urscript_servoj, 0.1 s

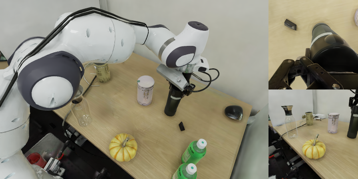R joints -5 27 -21 -89 12 116 -13, 637 -256 183, 0 0 -100, 30 95 1, 70. Camera 102 -364 779, 55 37 -75, 56 -83 0
servoj([-0.0959, 0.4760, -0.3612, -1.5523, 0.2048, 2.0194, -0.2277])
rq_move(53)

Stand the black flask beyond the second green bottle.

servoj([-0.0986, 0.4561, -0.3669, -1.5015, 0.1928, 1.9443, -0.2205])
rq_move(171)
